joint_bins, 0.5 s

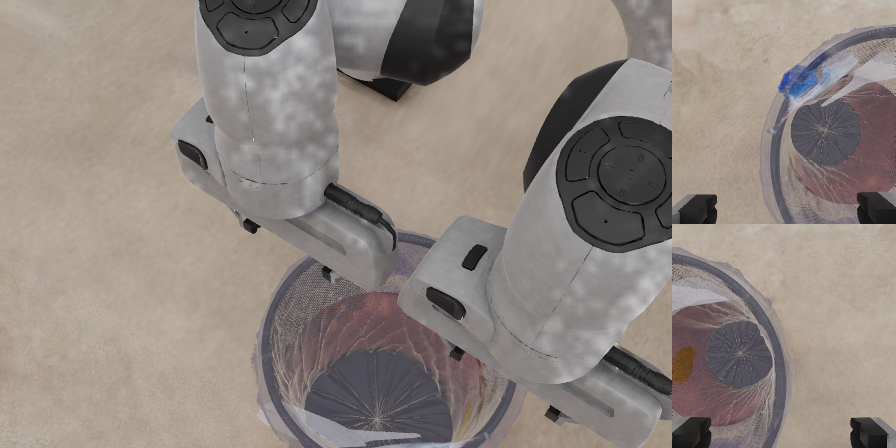R joints 9 -1 16 -125 2 125 68, 483 11 312, 0 2 -100, 0 -100 -2, 78. L joints 1 -9 2 -135 0 126 47, 482 228 313, 1 -1 -100, 0 -100 1, 78. Camera 726 230 891, -42 -30 -86, -58 82 0

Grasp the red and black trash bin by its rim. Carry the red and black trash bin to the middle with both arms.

129 130 128 130 128 128 129 255 128 129 128 129 128 128 128 255
